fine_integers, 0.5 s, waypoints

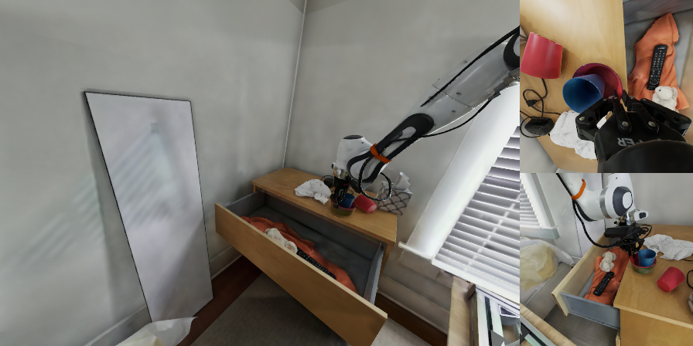R 536 -233 53, 3 -18 -98, -4 98 -18, 16. Camera 245 522 461, 72 -60 -36, -62 -78 8
53617,-23308,5297,-589,31041,-2791,1605

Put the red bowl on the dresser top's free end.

52771,-22895,6454,-756,31243,-2447,1665
